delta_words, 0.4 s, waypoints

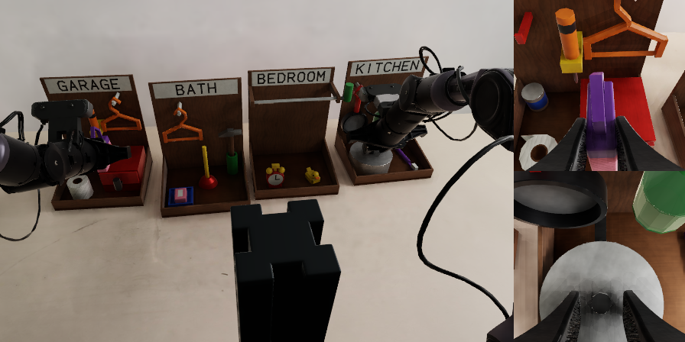R 259 513 676, -8 86 50, 99 1 14, 29. L -303 445 574, -3 52 85, 100 -4 6, 20. Camera 579, 0 65 76, 100 0 0

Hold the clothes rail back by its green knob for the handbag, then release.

R right 1 up 23 near 12 tipaway 0 open 1 L right 91 up 12 near 41 tipnear 13 cw 10 tipright 5 close 13
